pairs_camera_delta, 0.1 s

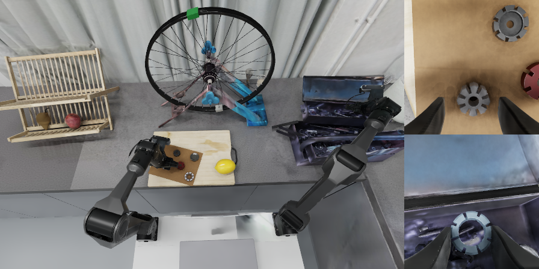R 709 -118 930, 33 -11 94, 94 11 -32, 37. L -171 131 917, 6 36 93, 97 21 -15, 48. Camera 904, -2 -51 -86

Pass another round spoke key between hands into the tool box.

R: position x=-3 y=+6 z=+20 rotation rx=-3.5 ry=-2.8 rz=+0.6 grip=-37 | L: position x=+1 y=+8 z=+11 rotation rx=-1.1 ry=-0.4 rz=+0.3 grip=+1
